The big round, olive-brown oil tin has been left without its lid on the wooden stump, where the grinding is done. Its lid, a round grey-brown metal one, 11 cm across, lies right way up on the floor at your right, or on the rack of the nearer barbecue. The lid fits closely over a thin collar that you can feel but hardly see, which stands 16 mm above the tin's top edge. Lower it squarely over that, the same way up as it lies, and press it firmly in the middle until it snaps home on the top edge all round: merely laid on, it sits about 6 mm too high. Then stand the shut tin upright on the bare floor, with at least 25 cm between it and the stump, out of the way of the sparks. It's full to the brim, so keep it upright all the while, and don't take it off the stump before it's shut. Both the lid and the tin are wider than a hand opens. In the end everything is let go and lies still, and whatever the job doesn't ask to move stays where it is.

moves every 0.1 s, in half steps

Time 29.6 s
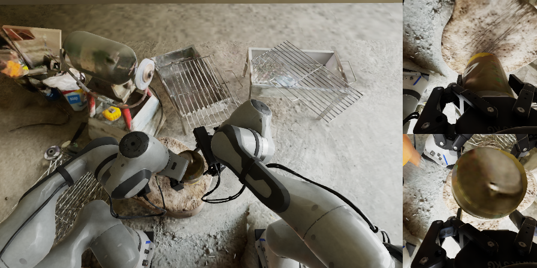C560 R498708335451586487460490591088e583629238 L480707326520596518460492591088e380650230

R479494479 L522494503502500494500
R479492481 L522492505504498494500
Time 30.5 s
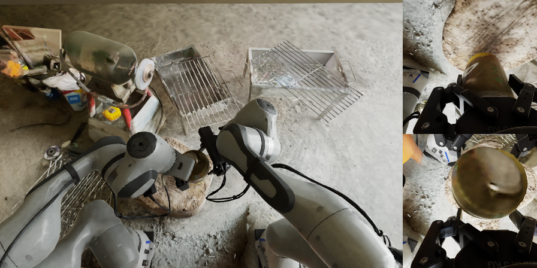C560 R504707335451586487459490591088e584630236 L486706326520596518460491591088e383645234

R547482486496494504500 L590482511502496494500
R547486490496494504500 L591486513502494494500
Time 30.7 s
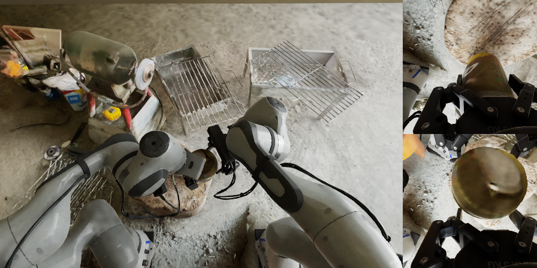C560 R511707336452586487458490590088e585631234 L493706327520596518458491590088e388639238

R546488492496494504500 L589486515502494494500
R544490492496496504500 L589490517502496494500
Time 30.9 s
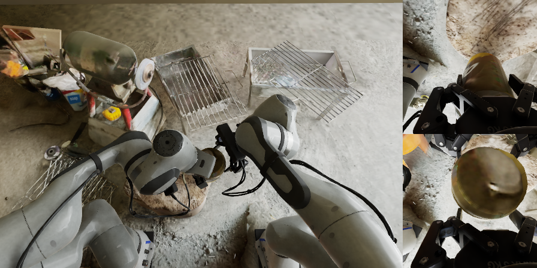C560 R518706337452587486457490590088e585631233 L500706328520596519457491590088e393634242

R546490494496496504500 L589490519502496492500
R544494498496496504500 L589494525504496494500
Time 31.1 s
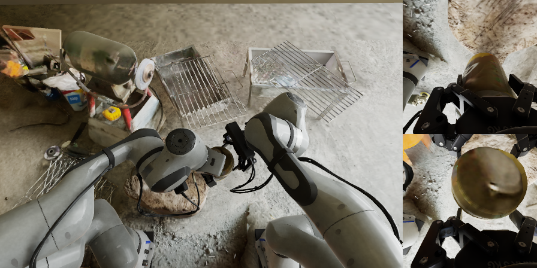C560 R526707339452587486456490589088e585632233 L508706329520596519456491589088e399629246

R542498502496496506500 L585498526502496494500
R540506506496496506500 L582504532502496494500
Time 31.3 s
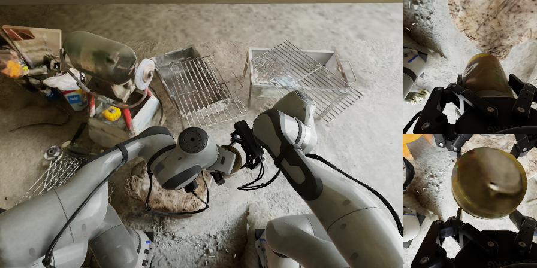C560 R531707340452587486456490589088e585631234 L513707331520596519456491589088e403627249

R540508510496494504500 L582506534502496494500
R535512512496494504500 L580510538502496494500
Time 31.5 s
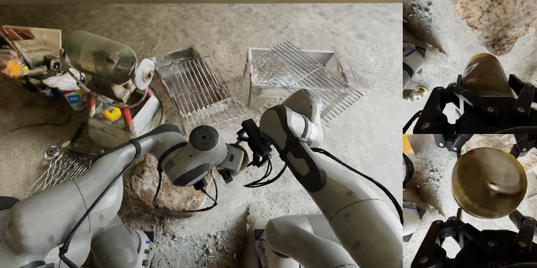C560 R539710344453587485455490589088e584629237 L521709334520596519454492589088e412623255

R533512514496494504500 L576510540502496494500
R529520518496494506500 L572518544504496494500
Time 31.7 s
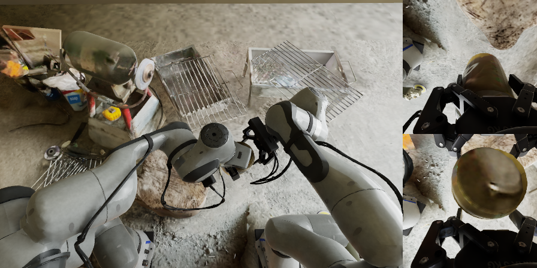C560 R545712347453587484454491588088e584627241 L527712337520596519453492588088e418621260

R525524521498494504500 L568522548504496494500
R523528521496496504500 L564526549504498494500
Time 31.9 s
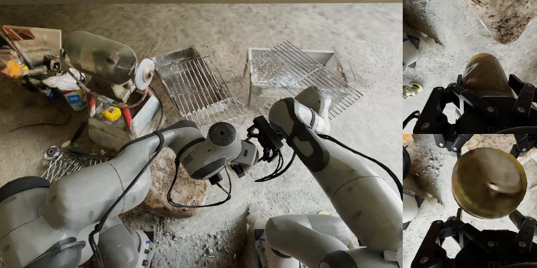C560 R550716351453587484453491588088e584625247 L533716341520596520453492588088e425620264

R521530521496496504500 L564526549504498494500
R517532521496496506500 L560530547504498496500
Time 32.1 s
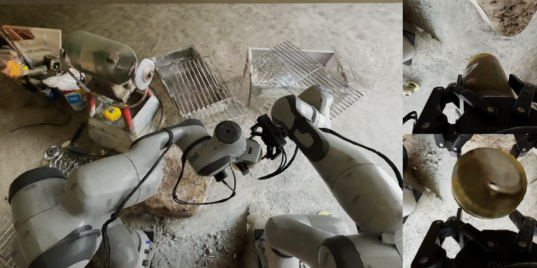C560 R555720355453587484453490588088e584623252 L537720345520596520452492587088e431620269

R517536521496496506500 L558534549
R515538521496496504500 L556534547502498494500
